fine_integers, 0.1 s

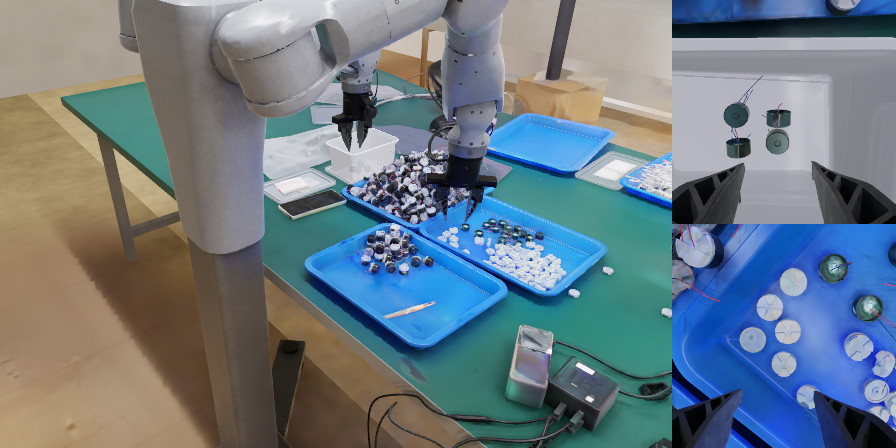R 442 -186 74, 0 0 -100, 71 -70 0, 38. L 517 237 81, -1 -1 -100, -100 -1 1, 37. Camera -391 -798 651, 55 66 -51, 77 -63 0
44177,-18648,7448,28996,12086,-9,3781,51740,23744,8149,22282,-21992,-56,3701

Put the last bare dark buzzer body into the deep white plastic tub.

44126,-18847,8755,29011,12033,-34,3796,51814,23806,9557,22286,-22046,-41,3812
